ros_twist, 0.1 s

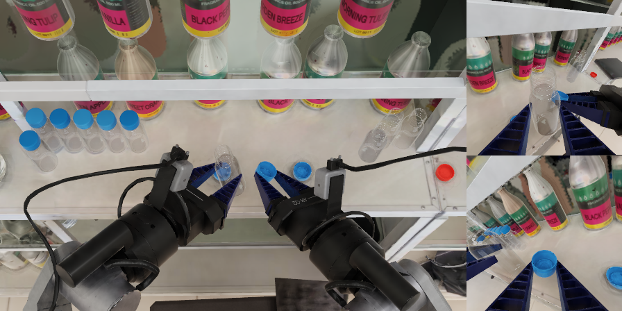R 470 -8 114, 81 53 -24, 37 -79 -48, 32. L 461 56 156, 67 -67 -31, -64 -74 20, 39. Camera 139 61 1013, 38 -2 -93, -4 -100 0

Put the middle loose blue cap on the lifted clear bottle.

right_twist: {linear: {x: -0.065, y: 0.019, z: 0.213}, angular: {x: 1.59, y: 0.92, z: -0.10}}
right_gripper: {position: 0.000}
left_twist: {linear: {x: 0.000, y: 0.000, z: 0.000}, angular: {x: 0.00, y: 0.00, z: 0.00}}
left_gripper: {position: 0.000}
